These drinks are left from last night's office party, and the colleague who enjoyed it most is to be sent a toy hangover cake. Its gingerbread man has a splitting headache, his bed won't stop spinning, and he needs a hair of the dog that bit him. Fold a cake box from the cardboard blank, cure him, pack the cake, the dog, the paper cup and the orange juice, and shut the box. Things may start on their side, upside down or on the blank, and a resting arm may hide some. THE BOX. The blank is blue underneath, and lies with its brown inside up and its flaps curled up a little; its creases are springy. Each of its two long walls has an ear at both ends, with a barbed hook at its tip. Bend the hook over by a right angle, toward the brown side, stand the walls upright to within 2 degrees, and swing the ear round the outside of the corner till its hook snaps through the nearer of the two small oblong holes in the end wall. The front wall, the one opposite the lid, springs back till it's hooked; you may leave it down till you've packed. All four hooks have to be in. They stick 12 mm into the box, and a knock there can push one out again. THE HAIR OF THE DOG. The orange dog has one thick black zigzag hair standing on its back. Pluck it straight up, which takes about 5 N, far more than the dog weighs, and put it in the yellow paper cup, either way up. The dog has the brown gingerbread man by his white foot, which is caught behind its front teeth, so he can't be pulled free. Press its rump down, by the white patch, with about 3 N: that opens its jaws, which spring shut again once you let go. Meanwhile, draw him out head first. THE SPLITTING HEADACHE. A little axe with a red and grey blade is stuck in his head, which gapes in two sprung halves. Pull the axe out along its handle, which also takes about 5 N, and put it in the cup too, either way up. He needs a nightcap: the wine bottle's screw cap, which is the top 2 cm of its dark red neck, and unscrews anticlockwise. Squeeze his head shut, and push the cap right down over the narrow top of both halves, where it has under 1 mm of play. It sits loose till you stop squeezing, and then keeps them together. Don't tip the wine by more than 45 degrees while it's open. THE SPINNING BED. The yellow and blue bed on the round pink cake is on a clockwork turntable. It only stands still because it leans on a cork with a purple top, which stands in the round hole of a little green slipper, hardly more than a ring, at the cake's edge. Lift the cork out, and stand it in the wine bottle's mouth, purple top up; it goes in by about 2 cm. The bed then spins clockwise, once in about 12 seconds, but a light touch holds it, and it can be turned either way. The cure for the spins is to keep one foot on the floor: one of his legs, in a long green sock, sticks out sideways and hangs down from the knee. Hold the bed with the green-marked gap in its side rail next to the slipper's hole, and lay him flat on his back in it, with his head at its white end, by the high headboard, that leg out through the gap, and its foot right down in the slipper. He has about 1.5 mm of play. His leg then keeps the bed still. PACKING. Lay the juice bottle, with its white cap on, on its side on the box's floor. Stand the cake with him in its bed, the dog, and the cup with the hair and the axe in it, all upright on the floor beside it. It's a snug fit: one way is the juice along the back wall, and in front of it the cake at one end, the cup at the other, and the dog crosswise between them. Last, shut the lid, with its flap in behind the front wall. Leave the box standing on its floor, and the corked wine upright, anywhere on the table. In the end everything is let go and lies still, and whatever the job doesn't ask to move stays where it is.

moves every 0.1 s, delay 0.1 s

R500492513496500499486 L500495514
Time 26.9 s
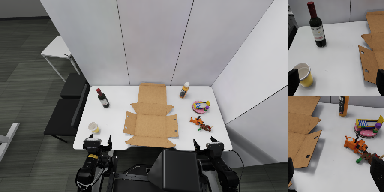C557 R580695302488547587599500514100 L431686306501547588600507495100

R500485525492500497486 L500491528502499500500
R500477535490500496492 L500486539503498500500
R501477529495500497500 L500488532503498499500
R503481532495500497487 L499491534503498499500
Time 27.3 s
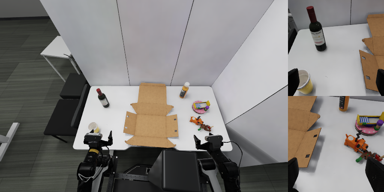C557 R579692308488557582599500514087 L431684313500546589600507496100

R504485537494501496487 L499492538503498499500
R505485544493501496493 L499492544503498499500
R505487534496500497500 L498494533503498499500
R504491535496499498489 L497497534503498499494
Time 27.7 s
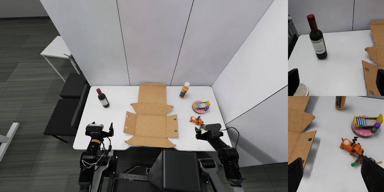C557 R581688319492565576599497513075 L431682325499544590600507498100

R504496538495499498489 L496499538503498498494
R506497545494499498494 L495500545504498498500
R505497535496500499500 L497500533503499498500
R506500535497500499490 L496503533503499499500
